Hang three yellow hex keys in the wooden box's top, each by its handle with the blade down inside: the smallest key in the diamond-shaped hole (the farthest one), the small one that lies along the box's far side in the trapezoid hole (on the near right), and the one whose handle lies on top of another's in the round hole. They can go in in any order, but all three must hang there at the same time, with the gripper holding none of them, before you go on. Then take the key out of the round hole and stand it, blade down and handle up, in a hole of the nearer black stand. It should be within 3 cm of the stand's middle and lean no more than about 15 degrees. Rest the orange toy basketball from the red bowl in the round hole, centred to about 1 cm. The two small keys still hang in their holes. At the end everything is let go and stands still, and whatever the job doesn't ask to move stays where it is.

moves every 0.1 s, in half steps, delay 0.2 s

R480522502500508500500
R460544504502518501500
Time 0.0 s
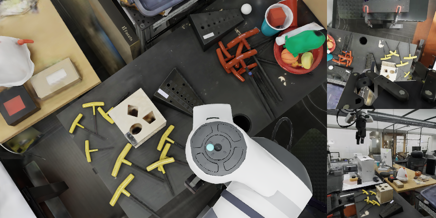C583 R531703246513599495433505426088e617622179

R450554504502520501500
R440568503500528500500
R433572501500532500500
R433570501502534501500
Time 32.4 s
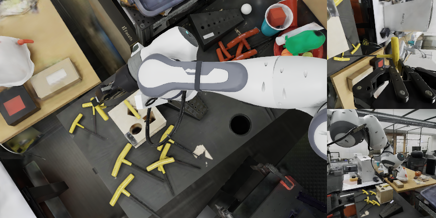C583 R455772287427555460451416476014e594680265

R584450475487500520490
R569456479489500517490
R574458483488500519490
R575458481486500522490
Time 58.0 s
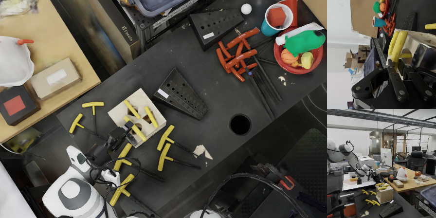C583 R479804277564524573494596474017e528718194

R492494505506496501490
R492494505506498501490
R492494505506498501490
R494496506506496501490
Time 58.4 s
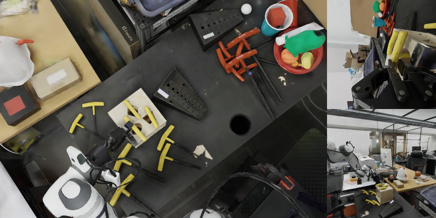C583 R479804276564524573494596474017e528719194

R494496506506496501490
R495496504506496501490
R495496504506496501490
R494496506506496501490
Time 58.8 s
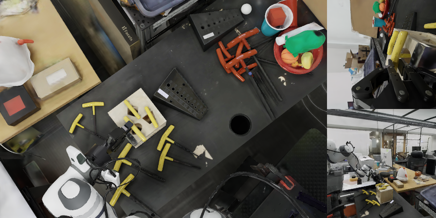C583 R479804276564524573493596475017e528720194

R494496506506496501490
R494496506506496501490
R494496506506496501490
R494496506506496501490
R495498504506496501490
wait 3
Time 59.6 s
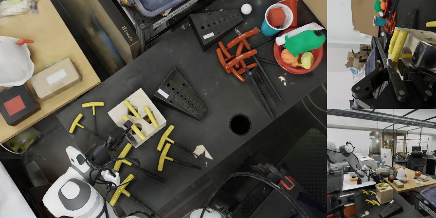C583 R478803277563522574493597476017e528720194

hold
hold
R498500499499500502514
R498500499499500502508
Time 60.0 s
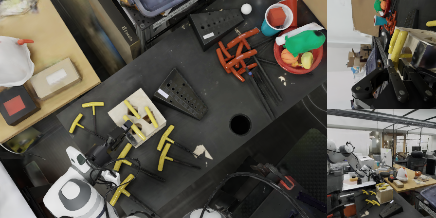C583 R478803277563522575493597477017e528720194

R498500499500500500508
hold
R489490484497498501500
R481478470
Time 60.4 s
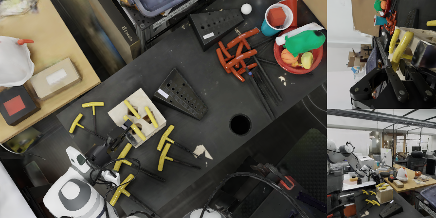C583 R478803277563522575493597478025e528720194

R477474462486500510507
R474470458477502519507
R484474469466506528505
R499478476458510533500e492330514
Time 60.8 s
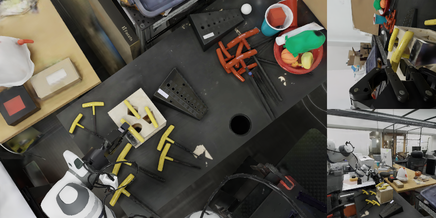C583 R475802274560524576492597476029e528718193

R516484482453512537500e501316524
R527488484451512538500
R535486486452512539500
R540486480452512539500
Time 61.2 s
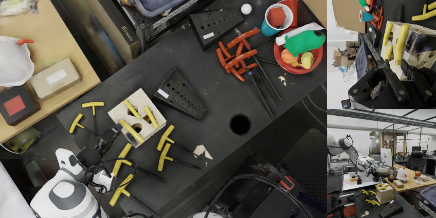C583 R470800273556545570477589461032e526702194

R544486478453510537500
R546484475453510537500
R550480477452510536500
R551478478451508538500
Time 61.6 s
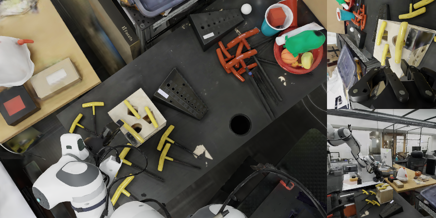C583 R470800275547567557460574446032e529683201

R554472482451506538500
R557470484451504538500
R559468485453504537500
R557468484457504535500
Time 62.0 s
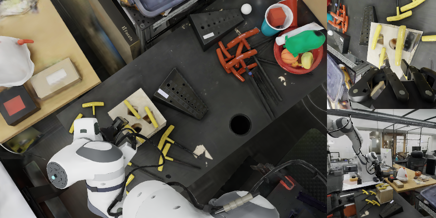C583 R474799275534585540445553435032e536668208

R550470484464504527500
R544474482465502530500
R536480480465502530500
R532484482471502524500
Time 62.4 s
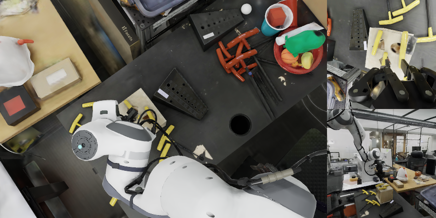C583 R479796276520595522437530428032e546658217

R527486486469502528500
R520490487467504531500
R516496486468504532500
R518502490470504529500
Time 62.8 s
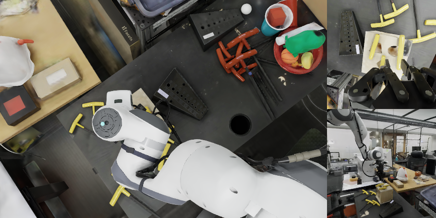C583 R481795275508599507433510426032e553653224

R515506491474502526500
R514504490481502519500
R510502492490502513500
R509502494495500508500
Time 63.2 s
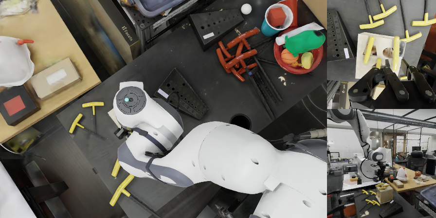C583 R481796274494600492432490427032e559653231

R507502493497500505500
R509502494
R511502497
R512502500
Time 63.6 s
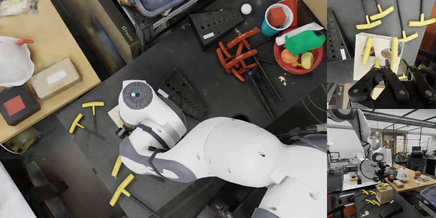C583 R481796273491599489432486427032e561653233

R512502500
R512502500
R509502501
R509500501
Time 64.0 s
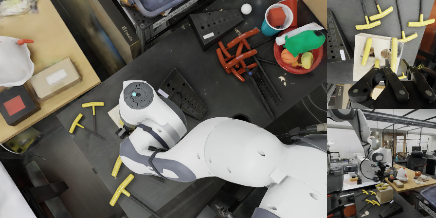C583 R481796273491599489432486428032e561653233

R509500501
R509500501
R509500501
R501514491
R495528485
R492526486
R490534486499502502500
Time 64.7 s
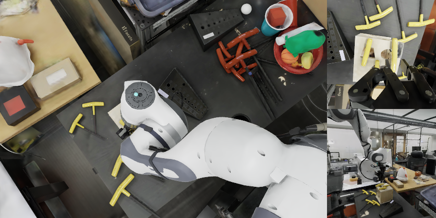C583 R482797272490599489432485428032e561653233

R487538490
R488538493
R489530495
R488528497
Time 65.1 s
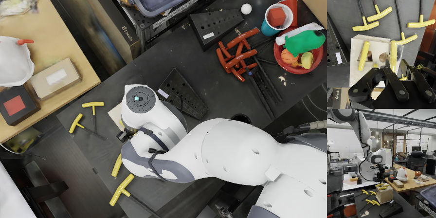C583 R481801270490599488432484428032e560655234

R486524500
R485524502
R486520503
R486522503
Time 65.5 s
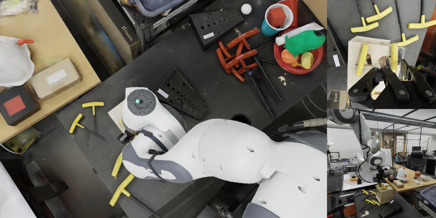C583 R481804269490599488432484428032e559657235

R486524503
R486520503
R486516503
R487512506
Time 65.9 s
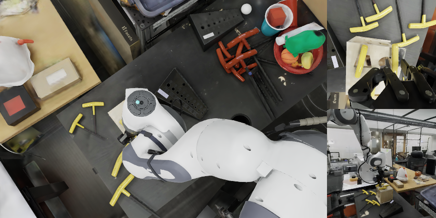C583 R481806269489599488432484428032e558658235

R487508506
R490508505
R494506506
R495506504
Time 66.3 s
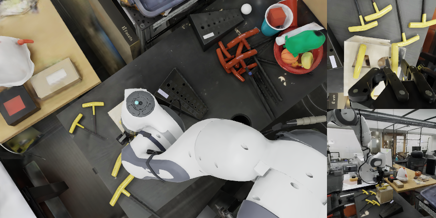C583 R480807269489599488432484428032e557659236

R497506505
R497506505
R497504505
R497504505
R497504505
R497504505
R497504505
R497504505
R498504503
R498504503
hold
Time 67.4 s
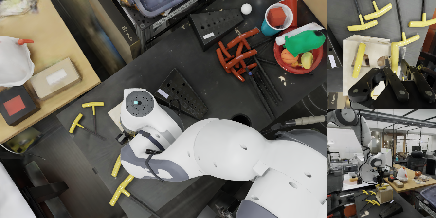C583 R479808269489599488432484428032e557660236

hold
hold
hold
hold
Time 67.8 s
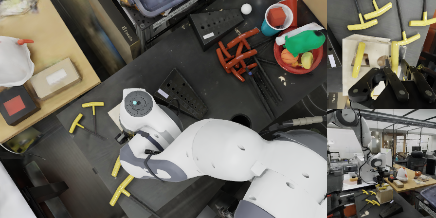C583 R479808269489599488432484428032e556660236

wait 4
R503498499500500500468
R503500499500500500468
R503498499500500500472
R503498499500500500482
R503498499500500500484
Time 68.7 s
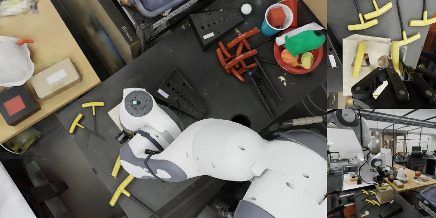C583 R479808270489599488432484429017e556660236

R501498498500500500484
R515470495497498501484
R527442491496496500490
R537410502496496500490
R543382510496496500490
R543364510496496500490
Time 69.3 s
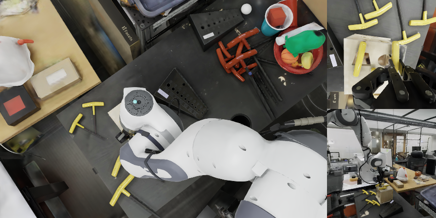C583 R479806270489599488432484429016e557659235

R541356506496494500490
R535356493497492501490
R528358485498492499490
R529380506502488497490
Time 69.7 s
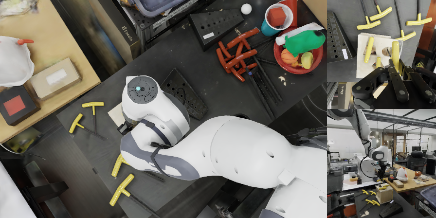C583 R482789275489599488431484429016e564649232

R531400529507486493490
R536436553510484492490
R537466565510484492490
R534486566507486493490
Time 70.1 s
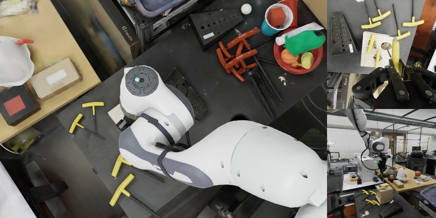C583 R484772277491599490433486427016e570641227

R529496560504488493490
R519500542503490495490
R511504535503490495490
R507508530503490495490
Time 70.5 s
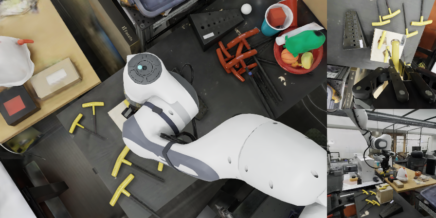C583 R488769286493600493435491424016e571641227

R507508530503490495490
R507506530503492495490
R507506530503492495490
R508504529503492495490
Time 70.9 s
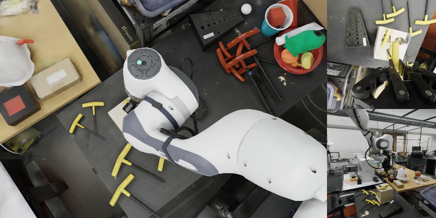C583 R488769290494600495436492423016e570642228

R508504529502492497490
R509504524502492497490
R507504519502492497490
R508502514500492496490
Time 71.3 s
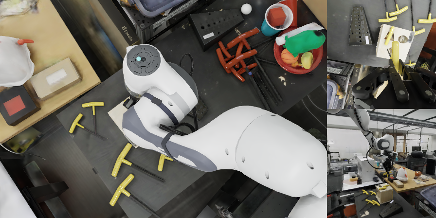C583 R488770293495600496437494423016e570643229

R506502509500494496490
R506500509500494496490
R506500509499494497490
R506500509501494498490
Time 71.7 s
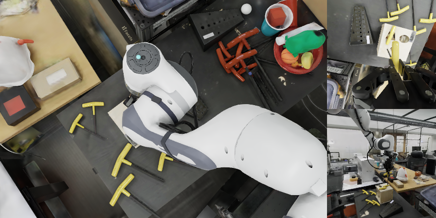C583 R489770294495600496437494423016e570643230

R507502507501494498490
R507502507501494498490
R507502507501494498490
R507502507501494498490
R507502507501494498490
R507502507499494497490
R506500506
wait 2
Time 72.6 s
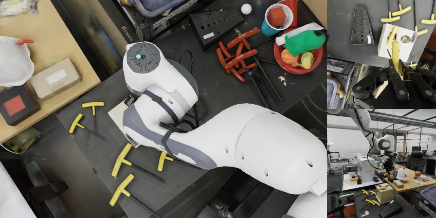C583 R489770294496600497438495421016e570643230

hold
hold
hold
hold
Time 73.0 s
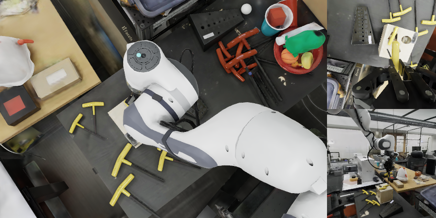C583 R490770295497600496439495421016e570644230

hold
hold
hold
hold
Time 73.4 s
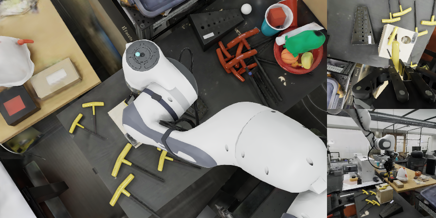C583 R490770295497600496439495421016e570644231

hold
R528502508
R557502519
R559502518503500499490
R573514519
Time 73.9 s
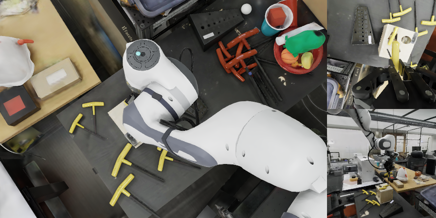C583 R490770296497600496439495421016e570644231

R578522518
R585530518506500499490
R570520513507500500490
R565530512507500500490
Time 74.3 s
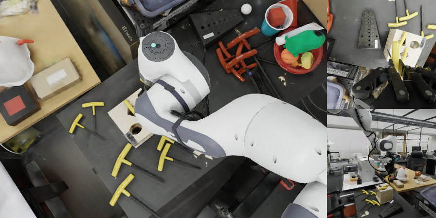C583 R500774300498600495439495421016e573644233

R562538510506500501490
R566552511506500501490
R555544510506502501490
R554554512506502501490
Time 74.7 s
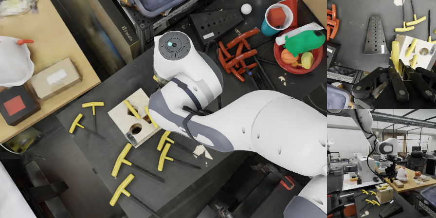C583 R509780302499600495439496421016e575644235

R551558513506500501490
R548560513506500501490
R542550512
R527546510
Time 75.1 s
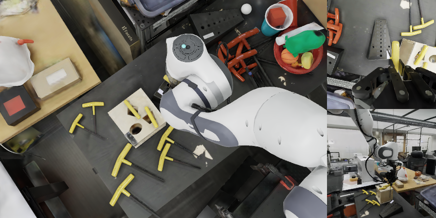C583 R516787304499600496439496421016e575646238

R516540508
R508534505506500501490
R507530504
R506524506
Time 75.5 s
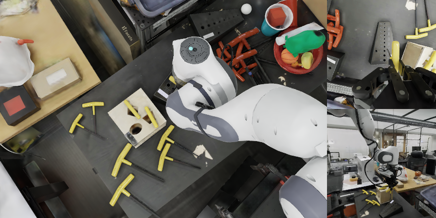C583 R520795304499600496439496421016e575649241

R505520508
R505520510506500501490
R505520510506500501490
R505520510506500501490
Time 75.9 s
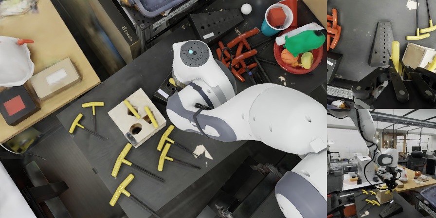C583 R520798304499600496439496421016e574651242

R504516512
R504510512506502501490
R503506514506502501490
R504502512506502501490
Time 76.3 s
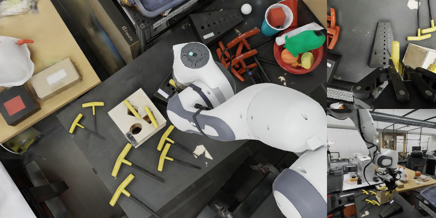C583 R520801303499600496439496421016e574652243

R504500512
R504500512
R504500512
R504500512
R505502510
R505502510
R505502508
R502502504
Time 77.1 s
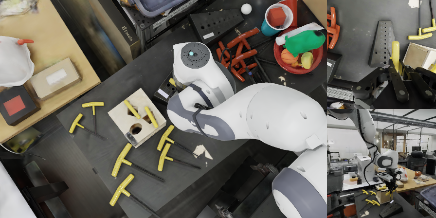C583 R520801304498600496439496421016e573653243

R502500504
hold
hold
hold
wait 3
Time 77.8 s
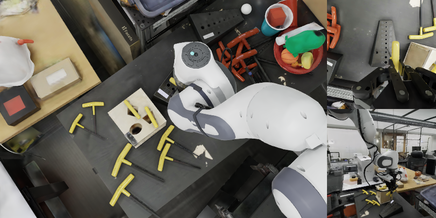C583 R521801305498600497439497421016e573653243

R501502494
R501500494
R500500496
hold
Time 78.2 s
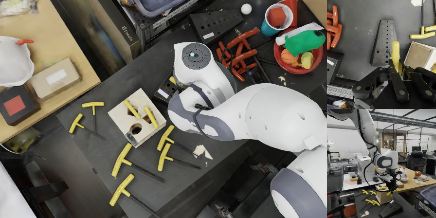C583 R521802306498600498439498421016e573653243

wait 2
R501504498
R501510498
R501516498
R499518497
R499518497
R498514499
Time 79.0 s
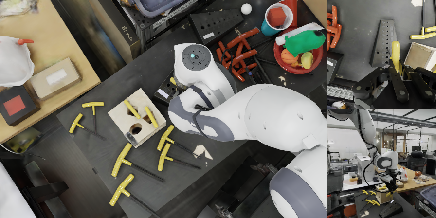C583 R521803305498600498439498421016e573653243

R497512501
R498508503
R498506503
R498504503
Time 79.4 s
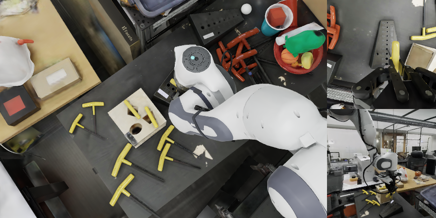C583 R521805305498600498439498421015e572654244

R496504502
R496502502
R496502502
R495502504
R495502504
R495502504
R495502504
R495502504
R495502504
R496502502
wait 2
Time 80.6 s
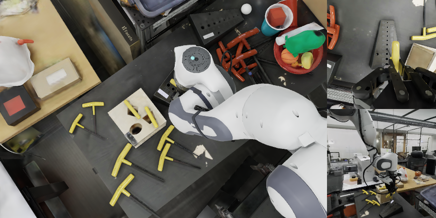C583 R521806305498600498439498421015e572655244

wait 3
R500502500
R502504501
R502506501
R502506501
R502508501
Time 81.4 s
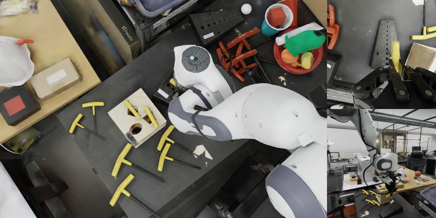C583 R521806305498600498439498421015e572655244

R502508501
R501508503
R501508503
R499510502
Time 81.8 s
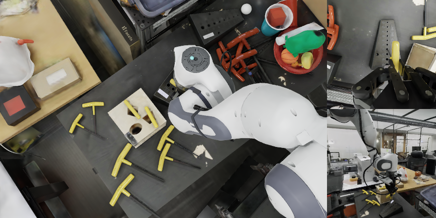C583 R521807305498600498439498421016e571656245

R500512500
R500510500
R500508500
R499506502
hold
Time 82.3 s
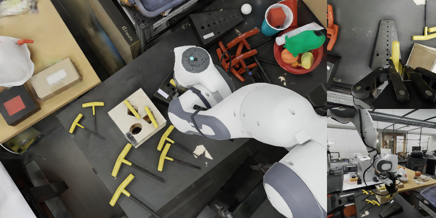C583 R521808305498600498439498421016e571657245

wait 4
R499504502
R499508502
R499514502
R499518502
R499520502
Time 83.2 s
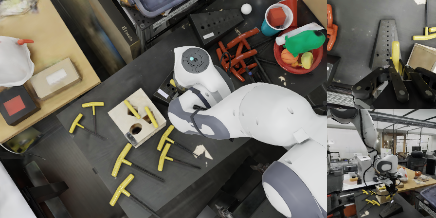C583 R521809305498600498439497421016e571658246

R499518502
R500516500
R500514500
R500510500
